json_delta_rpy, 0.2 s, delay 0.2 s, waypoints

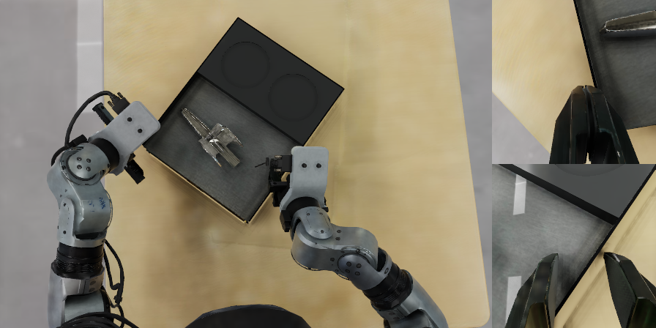R 290 -72 69, 74 8 -66, -9 -97 -22, 33. L 371 136 81, 53 -46 -71, -80 -56 -22, 0. Camera 149 5 859, 19 -2 -98, -10 -99 0

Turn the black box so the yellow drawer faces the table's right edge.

{"right": {"position": {"x": 4.5, "y": -16.0, "z": 0.7}, "rotation": {"roll": -1.5, "pitch": -0.2, "yaw": 2.0}, "grip": 0.33}, "left": {"position": {"x": -33.5, "y": -8.1, "z": -12.6}, "rotation": {"roll": -1.2, "pitch": 2.6, "yaw": -2.0}}}
